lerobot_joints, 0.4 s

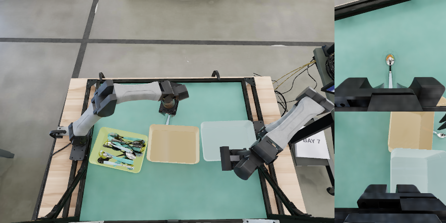R joints 37 76 53 -57 19 37, -119 -283 105, 13 35 -93, 99 2 15, 1. L joints 21 135 114 -61 -10 -58, 129 17 53, 21 -7 -98, -25 -97 2, 37. Camera -297 19 1019, 42 0 -91, -1 -100 -1
{"right_j1.pos": 37.1, "right_j2.pos": 76.0, "right_j3.pos": 52.9, "right_j4.pos": -56.6, "right_j5.pos": 19.4, "right_j6.pos": 37.0, "right_grip.pos": 1, "left_j1.pos": 21.2, "left_j2.pos": 134.8, "left_j3.pos": 113.7, "left_j4.pos": -61.2, "left_j5.pos": -10.0, "left_j6.pos": -58.0, "left_grip.pos": 50}

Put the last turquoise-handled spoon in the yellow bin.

{"right_j1.pos": 33.4, "right_j2.pos": 78.4, "right_j3.pos": 66.2, "right_j4.pos": -64.9, "right_j5.pos": 18.6, "right_j6.pos": 32.8, "right_grip.pos": 0, "left_j1.pos": 22.0, "left_j2.pos": 139.3, "left_j3.pos": 113.6, "left_j4.pos": -57.9, "left_j5.pos": -10.2, "left_j6.pos": -57.4, "left_grip.pos": 50}
